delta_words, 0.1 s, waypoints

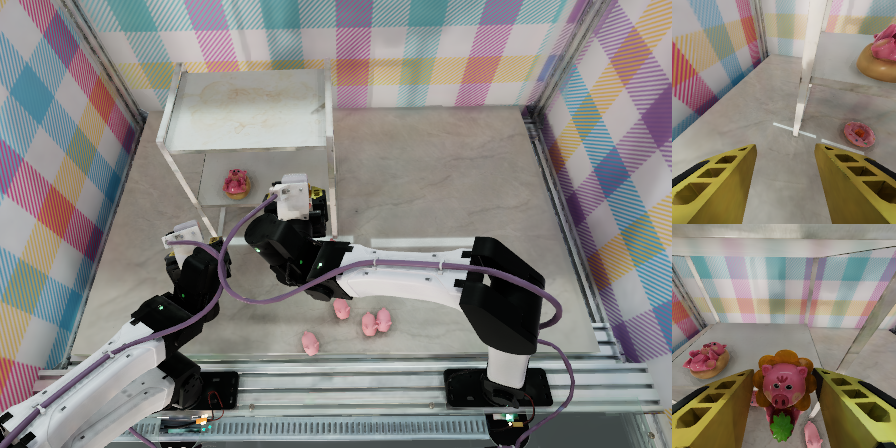R -83 625 426, -5 22 97, 100 -3 6, 57. L -290 722 361, -32 45 83, 93 0 36, 56. Camera 854, -1 87 50, 100 1 0

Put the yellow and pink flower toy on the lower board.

R left 16 down 1 away 8 ccw 3 tipleft 2 close 30 L down 1 tipaway 0 close 1
